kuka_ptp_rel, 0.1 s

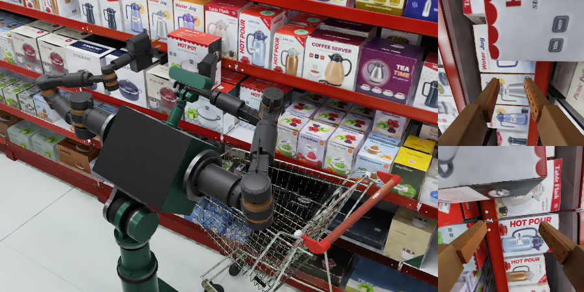R joints 50 118 12 -68 7 76 -2, 662 189 401, 93 37 3, 2 -13 99, 56. L joints -39 13 -16 -139 -11 63 9, 622 481 421, 100 0 7, 7 1 -100, 26. Base. Head 0 30. Camera -732 -981 1237, 64 53 -56, 64 -77 0

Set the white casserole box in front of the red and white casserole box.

R: PTP_REL {A1 0.30, A2 0.78, A3 0.00, A4 1.28, A5 -0.42, A6 -1.48, A7 -2.35}
R: GRIP(56.1)
L: GRIP(24.5)
